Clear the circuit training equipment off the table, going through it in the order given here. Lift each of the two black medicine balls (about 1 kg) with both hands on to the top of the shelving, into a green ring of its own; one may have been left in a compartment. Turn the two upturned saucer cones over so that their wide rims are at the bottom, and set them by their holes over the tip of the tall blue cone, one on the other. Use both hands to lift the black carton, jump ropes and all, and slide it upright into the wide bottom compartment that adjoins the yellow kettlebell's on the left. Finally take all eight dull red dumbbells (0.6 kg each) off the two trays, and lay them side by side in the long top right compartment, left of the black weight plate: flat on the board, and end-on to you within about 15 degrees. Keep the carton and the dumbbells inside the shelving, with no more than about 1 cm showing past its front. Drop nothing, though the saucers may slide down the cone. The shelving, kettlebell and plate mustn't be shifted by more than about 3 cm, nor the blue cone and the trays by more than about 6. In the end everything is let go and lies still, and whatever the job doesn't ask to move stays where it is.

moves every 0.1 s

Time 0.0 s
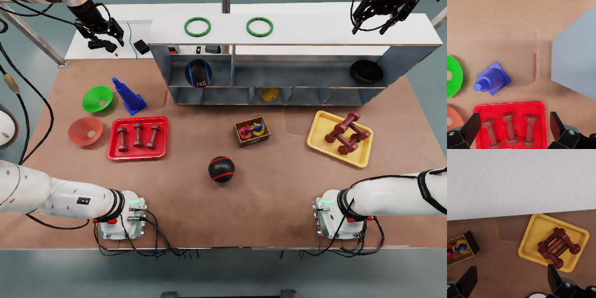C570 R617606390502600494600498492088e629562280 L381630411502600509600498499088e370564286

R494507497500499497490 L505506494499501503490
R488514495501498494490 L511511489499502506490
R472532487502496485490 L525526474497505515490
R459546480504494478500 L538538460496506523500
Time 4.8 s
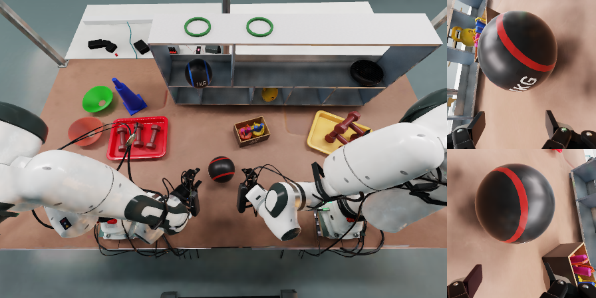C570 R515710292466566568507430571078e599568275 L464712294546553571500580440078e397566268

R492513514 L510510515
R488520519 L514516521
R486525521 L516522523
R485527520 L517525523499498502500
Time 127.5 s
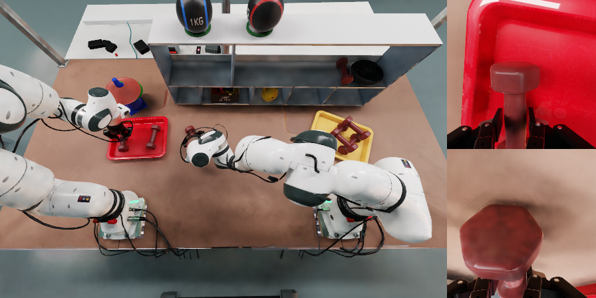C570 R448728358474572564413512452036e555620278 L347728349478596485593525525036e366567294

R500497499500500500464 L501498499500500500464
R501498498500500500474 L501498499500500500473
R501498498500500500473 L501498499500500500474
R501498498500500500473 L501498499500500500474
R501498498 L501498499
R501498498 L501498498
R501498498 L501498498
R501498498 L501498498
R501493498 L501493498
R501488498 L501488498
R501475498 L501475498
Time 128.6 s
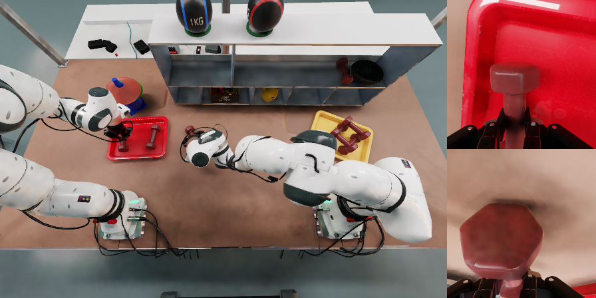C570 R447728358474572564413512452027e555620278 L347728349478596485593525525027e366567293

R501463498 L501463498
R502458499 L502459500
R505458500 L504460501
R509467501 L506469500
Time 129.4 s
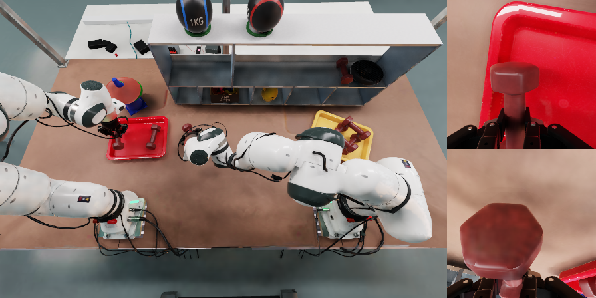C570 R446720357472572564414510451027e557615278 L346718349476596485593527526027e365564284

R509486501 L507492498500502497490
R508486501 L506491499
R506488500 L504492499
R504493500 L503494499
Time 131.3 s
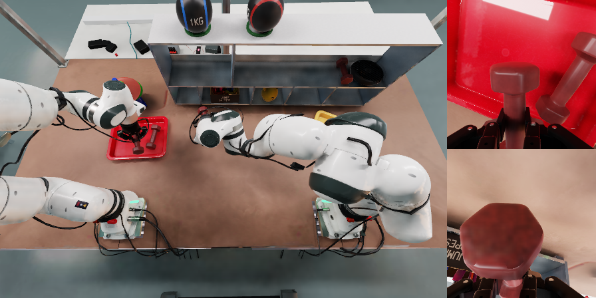C570 R472700374486572568407513467027e567595278 L381710338480596482592525531027e370561272

R588446528499516501490 L579480466503491502490
R585448527499515502490e553447504 L578489467503490502490
R583448529500515502490e555452505 L579500468502490502490
R582447530500514502490 L580508469501490502490
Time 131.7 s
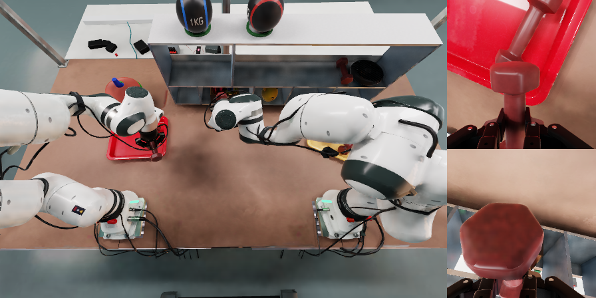C570 R494687383496572569403514480027e578582279 L403707328481597482590524537027e372560266

R580446531500514502490 L582513472500490502490
R579445531501514502490 L586518475500490501490
R572449534501512501490 L581526480499490501490
R566455537501510501490 L576533484499491501490
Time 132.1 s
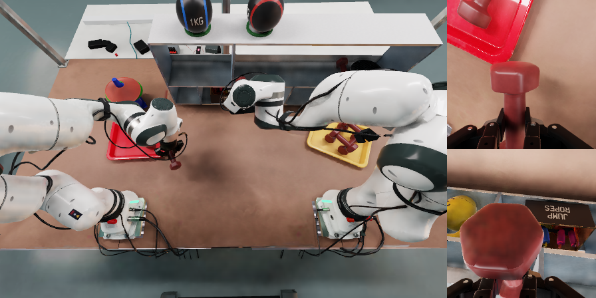C570 R520672396508572569401512498027e593573280 L429709316482597483586524544027e379561270

R546474545501507501490 L554541492498492501490
R530491553501504500490 L536547498498493501490
R512508561 L519545504498495501490
R498517570 L509540507499496501490
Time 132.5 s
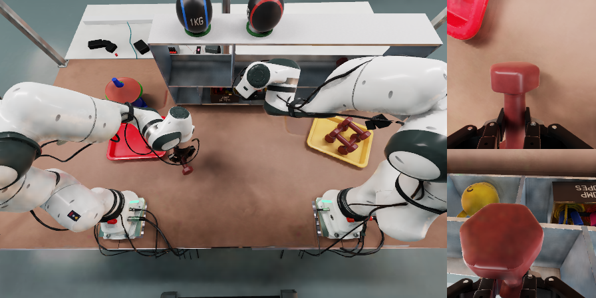C570 R534669408512574567401512504027e596572284 L440720312483596479585525547027e388565281

R488520576503499501490e466540543 L504530509501497502490
R484522577503498500490e467545547 L502522510502497502490
R482520570503498501490 L502515511502497502490
R483516562503498501490 L502511510502498501490
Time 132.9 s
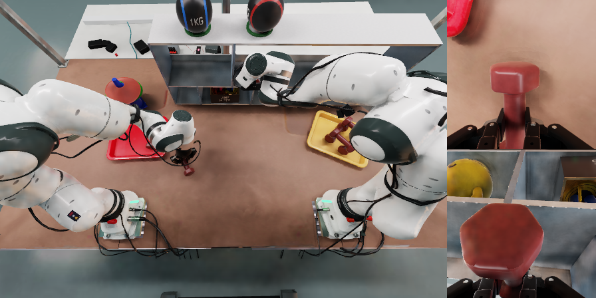C570 R535676426512574566401513504027e590581295 L440725312483596478584526547027e391568286

R484513548503498501490 L502508510503498501536
R485512536503498501490 L501507510503498501536
R486510525503498501490 L501507509502498501536
R487508518502498501490 L500508508502498502528
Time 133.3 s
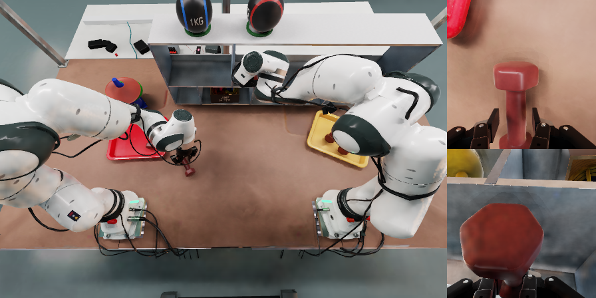C570 R534681434513573567401513504027e586588300 L441725313484596479584525548051e391568287

R489505514502498502490 L499508505501498502517
R490502512502498502490 L499509502500499501505
R491500512502498502514 L500508500
R491499512502499502512 L500506500
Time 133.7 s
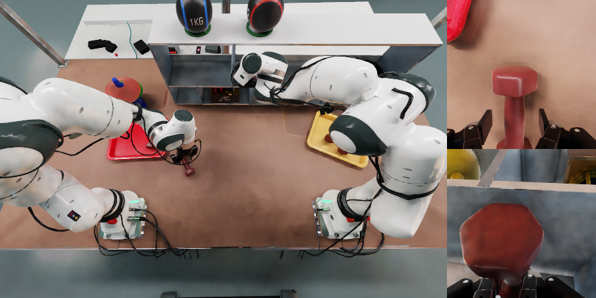C570 R533682434513573567401513504030e585589301 L440727314483596480583525549062e392569288

R492499512502499502512 L500504500
R492500511502499502507
R495506508
R496510506 L500498501
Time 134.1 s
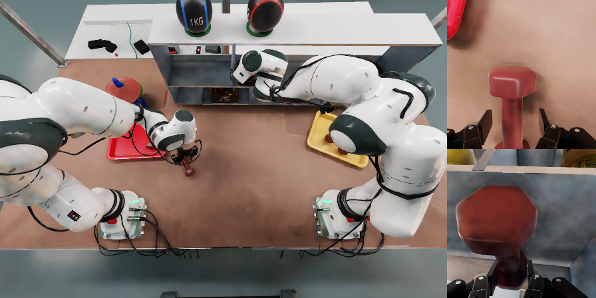C570 R532679436511572569401512504039e585589301 L441728314483596479583526549062e393569289

R497510505 L499498501
R497508503 L499498500
R497504502 L499498500
R498501500 L499498499
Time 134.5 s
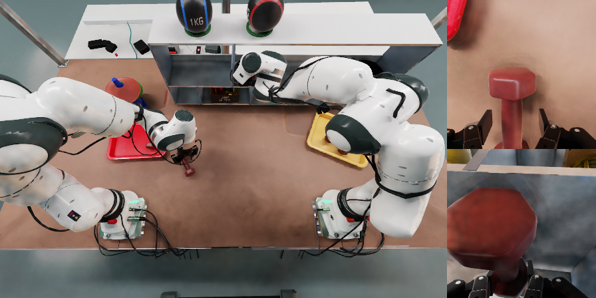C570 R531682437511572569401512503039e585591303 L441728315483596479583525549062e393569289

R498500499 L499498499
R498500499 L499498499
R498500499 L499498499
R498500499 L499498499
R498500499 L499498499
R498500499 L499498499
R498500499 L499498499
R498500499 L499498499
R498500499 L499498499
R498500499 L499498499
R498500499 L499498499
R498500499 L498499499
R498500499 L498499499
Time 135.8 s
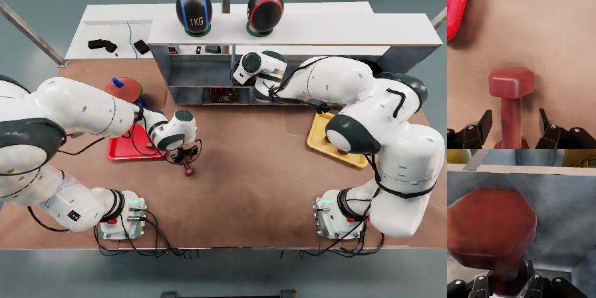C570 R531682437511572569401512503039e585591303 L441728315483596480583525549062e392569289

R498500499 L498500499
R498500499
R498500499
R498500499
R498500499
R501496496500500500509 L501493501
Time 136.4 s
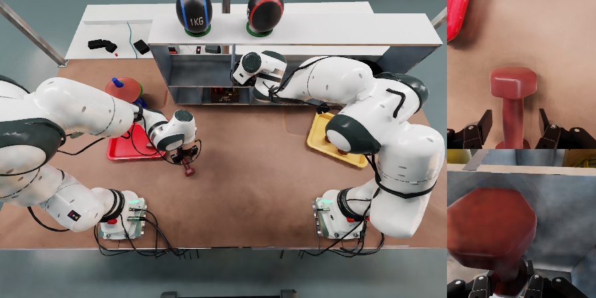C570 R531682437511572569401512503039e585591303 L440728314483596480583525549062e392569289

R503493493500500500509 L502487502
R505483483500500500509 L505470505
R510474475 L507454509
R512464459 L504438513499501498492
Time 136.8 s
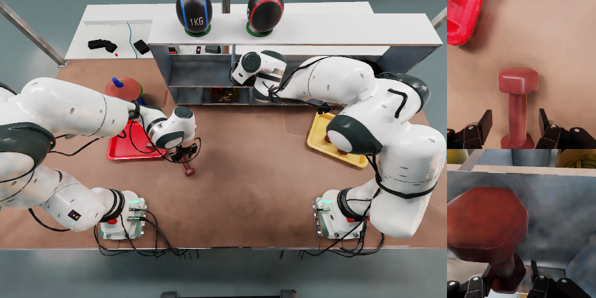C570 R529679436509572569401511502048e585589301 L440720316481596480583526549062e389566284

R514458444 L501427516499503496492
R516457426 L491419520498506493492
R521461415 L482414522497508491500
R513471408498500499528 L476412523496510490500
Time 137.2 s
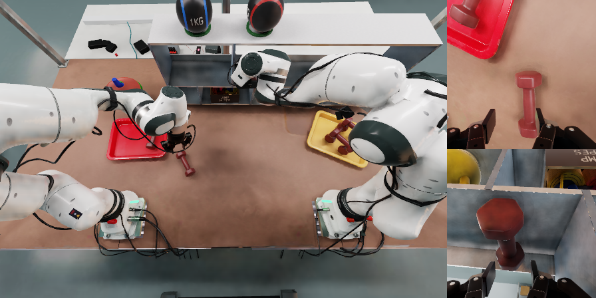C570 R527668422509571570401511502048e590579291 L436697322483597481587524542054e378561269

R504481406498498499528 L474412524495511489500
R489496407498495499528 L475412524495511489500
R478507412498493499515 L477413524495511488500
R470514416498492499500 L479414525495511488500
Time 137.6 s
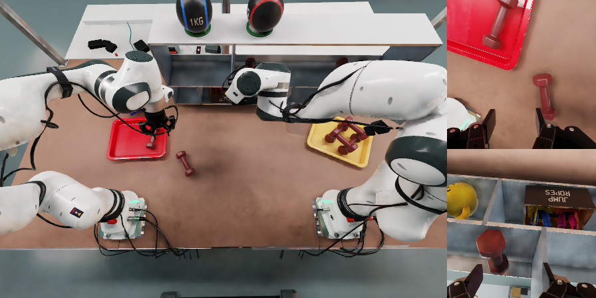C570 R516666397503572569401509495076e595571281 L424671329488597480593518531054e368560255

R465517420499492498500 L480415526494511488500
R463516423500491498500 L480435528494512488500
R462514425501491498500 L479454530494512488500
R462514428501491498500 L477500532494512489500
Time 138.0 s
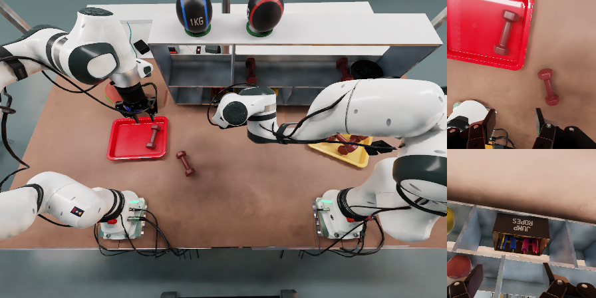C570 R498671373495574567402508484076e593571276 L415651336495597477598510519054e363561251

R461515430502492498500e493501489 L475536533494512490500
R460522434502492498500e487506491 L473565534494512490500
R458527438503492498500 L472583536494513491500
R456533444503491499500 L471591537494513491500
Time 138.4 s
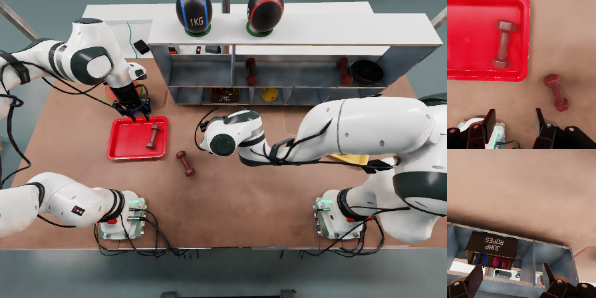C570 R484677351489575565403507475076e590572273 L406663343501597474600501508054e363560255

R454537448504491499500 L470592537495512491500
R451539447504491499500 L470590538495512492500
R448539446504491500500 L471588537495511492500
R446539445504490500500 L479583530496509492500
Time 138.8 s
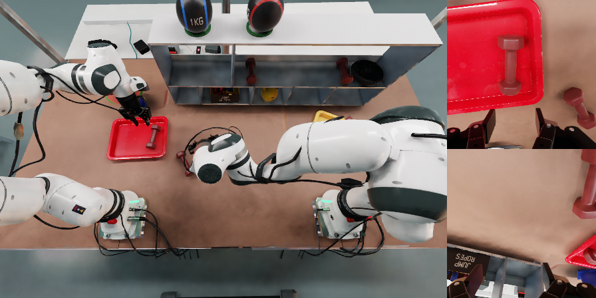C570 R467690330482576563407507464076e578580269 L393691351504595469600493493054e368561274

R445538446504490500500 L486580524496507493500
R445538448504490501500 L495562516497504496500
R445537450505490501500 L501547512498501498500
R452538466505492501500 L505527511
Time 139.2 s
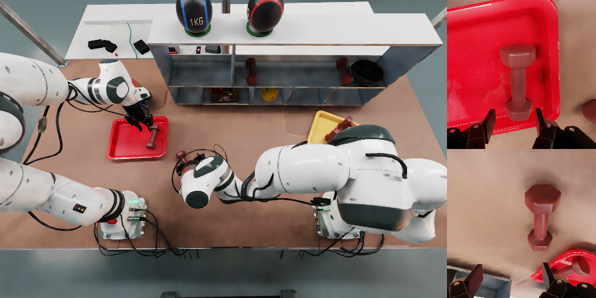C570 R451703311475576560411507455076e567591265 L390709353505594466599490489054e373565287

R459539480505494501500e469545497 L506514512
R472532499505496501500e477537503 L507507513
R482525512505498501500 L507506513
R491511516505499501500 L507506512
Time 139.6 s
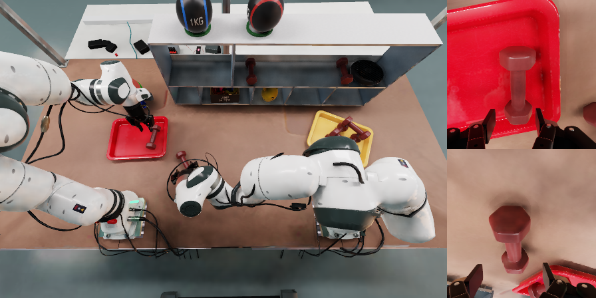C570 R442715307473576559413507451076e560602265 L390709354506594466599489489054e374565289

R496501514504500501500 L505507510
R498494508504499501500 L503508508
R500492504503499501500 L501507505
R502493503503499501500 L500504502
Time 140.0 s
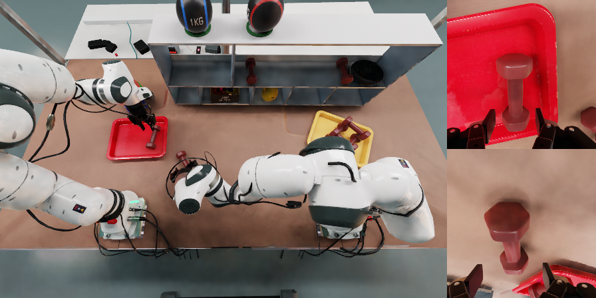C570 R441716309472575560413507451076e559604266 L392711356507594466599489490054e375566291

R503494504504499500500
R504495504503499500500
R505496503 L499497499
R505497502 L499497499
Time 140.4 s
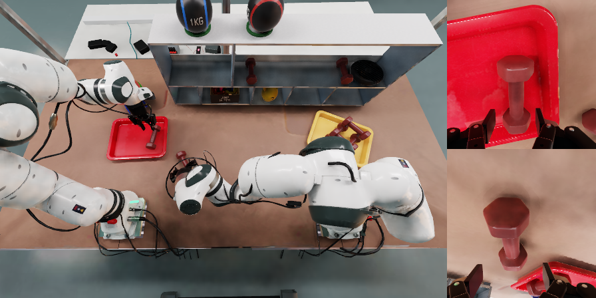C570 R440715309471574561414507450076e559604266 L391712356507594466599489490054e375567293

R506498501 L500497498
R506498501 L500497498
R506498500 L501497498
R505498500 L501497498
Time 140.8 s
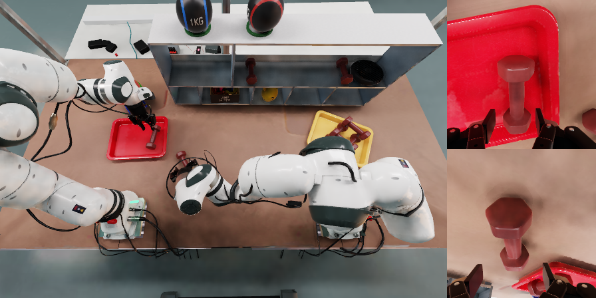C570 R441715310471573562413508450076e559604266 L391712356507594466599489490054e375567293

R504497500 L501497498
R502497500 L501497498
L500497498
L500498497
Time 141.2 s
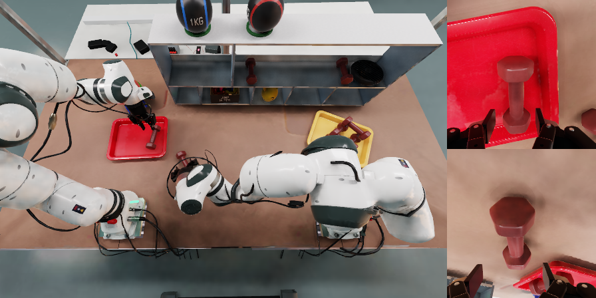C570 R442714310472573562413508451076e560603266 L391712357507594467599489490054e375567292

L500499497
L500500496
L500500496
L500500497
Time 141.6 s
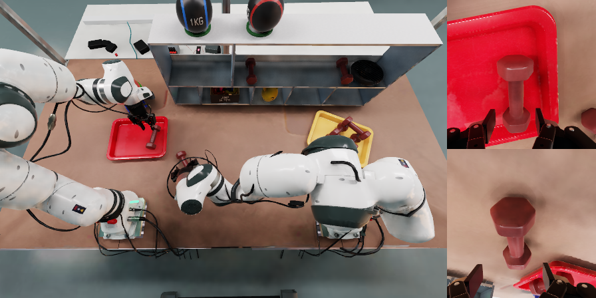C570 R442714310472573562413508451076e560603266 L391711356507594466599489490054e375567292

hold
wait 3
R498505501 L500505499
R497509503 L500509499
R495519509 L501521497500501500500
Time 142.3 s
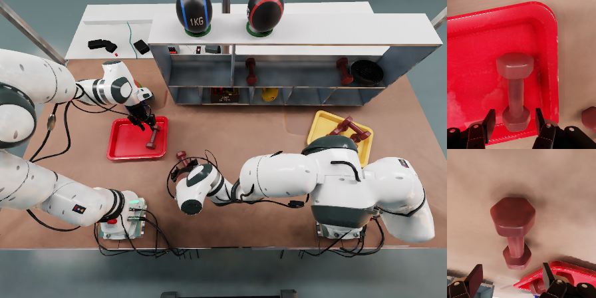C570 R442714310472574562413508451076e560603266 L391712355507594466599488490054e375567292

R492529514 L501532497
R489534518 L502538497
R484534519 L501541498
R480530518 L501539499
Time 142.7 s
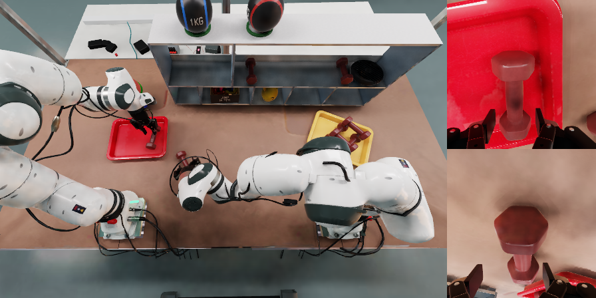C570 R443722314474574563413510452076e558607267 L392718352508594466599488489054e376568294

R478525517 L501535500
R479519514 L501529501
R481515510 L500523502
R483510507 L500518504
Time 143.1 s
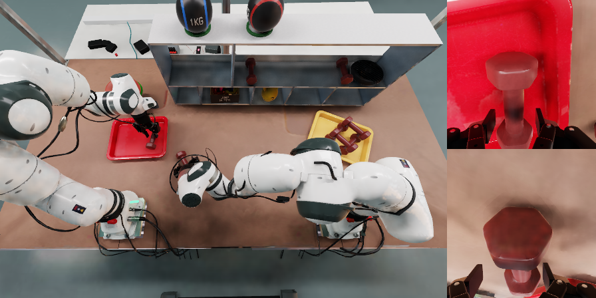C570 R441726317474574563412510453076e556612268 L392724351507594466599488489054e378570298

R485508504 L500514505
R487506503 L500512505
R488506503 L500511505
R488506503 L500511505
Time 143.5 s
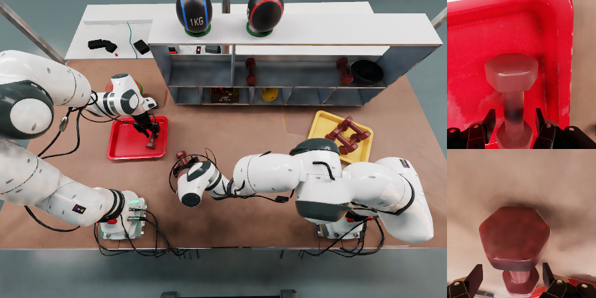C570 R440726317474573563412509452076e555613269 L392725351507594466599488489054e378570298

R488506503 L499511504
R490506503499499501460 L499508504500501500460
R493505503500499500460 L499505504500501500460
R495503502500499500460 L500501504500500500460
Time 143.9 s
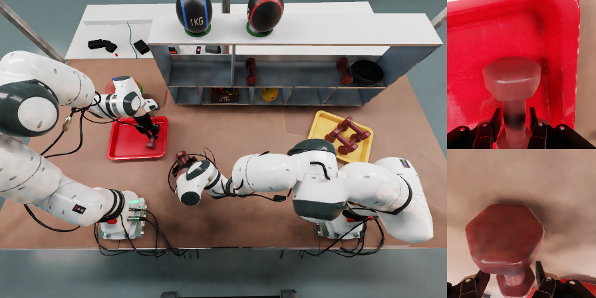C570 R438728318472573562413508452053e555616269 L392728351507594466599489488033e379571300

R498501500500499499460 L500498504500500499461
R500499499500500499460 L500497503500500499474
R501498499500500499464 L500497503500500500473
R501498498499500500474 L500497503500500500473
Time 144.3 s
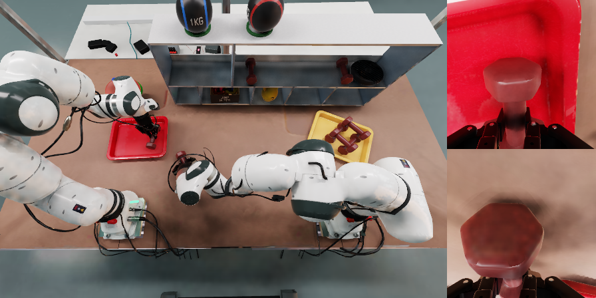C570 R437728319472573562413508451027e554617269 L392728352507594466599488488027e379572301

R501498498499500500473 L500497502
R502498498499501500473 L500497501
R502498498 L500497500
R502498498 L500497499
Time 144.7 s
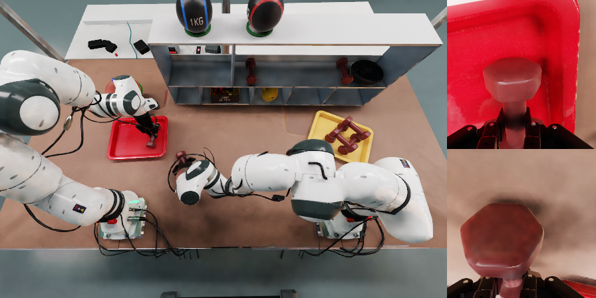C570 R437728319472573562413508451027e554617270 L392728352507594467599488488027e379572301

R502498498 L500498498
R502498498 L500498498
R502493498 L500493498
R502488498 L500488498
R502476498 L500475498
R502463499 L499464499
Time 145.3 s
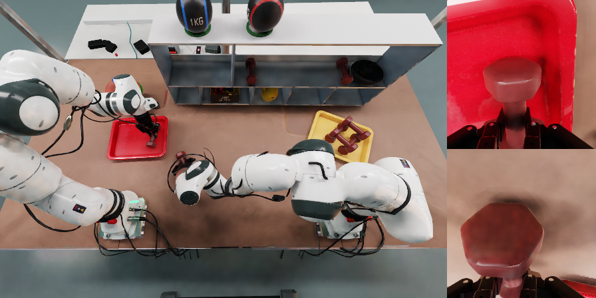C570 R437728318472574561413507452027e554617269 L393727352507594466599488488027e379572301

R502459501 L498461498
R505459503 L496462498
R509469504 L495472496
R511480504 L494482495501498502490
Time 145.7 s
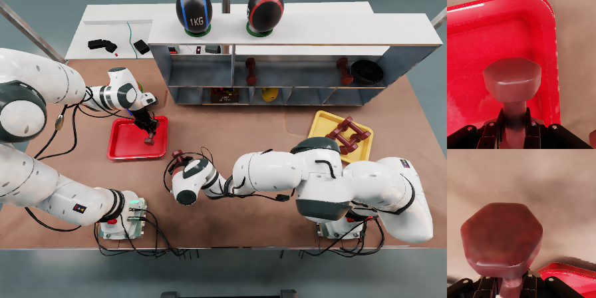C570 R435719317470574561413505451027e556612269 L394718354509593466598486487027e377568296

R512487504 L494489494501498503490
R511490504 L494493493501498503490
R510490504 L494494493501498503490
R508489504 L494494493501498503490
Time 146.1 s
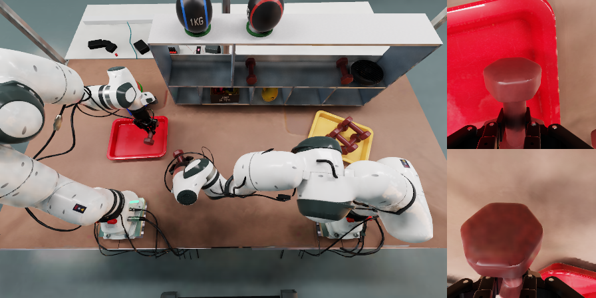C570 R436719317471574561413506451027e556611269 L393718353508594466598487487027e376568295

R507488504 L495494493
R505490503 L497494495
R504494501 L499495497
R502498500 L501497499
